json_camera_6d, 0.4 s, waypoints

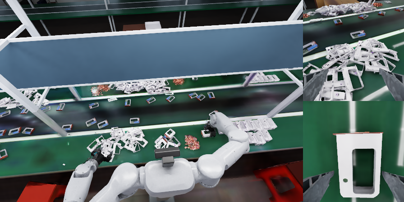R 537 298 1279, 3 62 78, -8 -78 62, 75. L -332 371 1030, 27 -26 93, 95 23 -22, 83. Camera 1224, -2 -62 -78
{"right": {"position": [0.537, 0.298, 1.279], "rotation": [-0.996, 0.084, -0.029, -0.084, -0.779, 0.621], "gripper": 0.075}, "left": {"position": [-0.332, 0.371, 1.030], "rotation": [0.159, -0.937, -0.312, 0.948, 0.233, -0.216], "gripper": 0.083}}

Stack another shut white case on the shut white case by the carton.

{"right": {"position": [0.527, 0.247, 1.214], "rotation": [-0.996, 0.089, -0.025, -0.086, -0.781, 0.619], "gripper": 0.081}, "left": {"position": [-0.332, 0.371, 1.030], "rotation": [0.159, -0.937, -0.312, 0.948, 0.233, -0.216], "gripper": 0.083}}
